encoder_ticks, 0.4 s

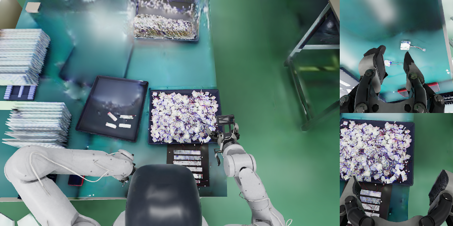R joints -68 -49 84 -135 -55 26 79, 461 -244 222, 82 12 -56, 14 -99 -2, 121. L joints -40 -54 52 -129 27 -27 -42, 265 173 60, 1 0 -100, -88 48 0, 28. Camera 79 -21 1220, 41 1 -91, 2 -100 0
1274,1489,3002,514,1420,2345,2943,121,1595,1435,2640,577,2355,1739,1574,28

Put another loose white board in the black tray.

1274,1489,3002,514,1420,2345,2943,121,1591,1467,2668,552,2408,1729,1585,28
